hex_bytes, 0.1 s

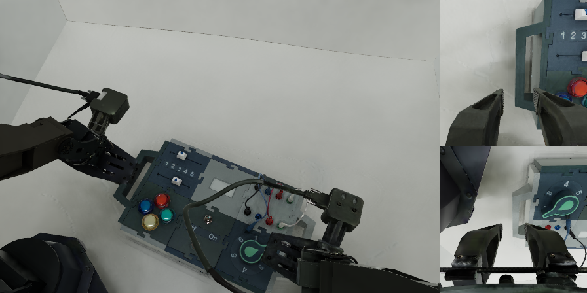R 145 595 84, 11 97 23, -91 0 41, 33. L -202 601 259, 9 97 21, 92 0 -39, 31. Camera 750, 0 89 45, 100 0 0

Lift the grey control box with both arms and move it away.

80280382980080080084F8098038287FC8098028C1
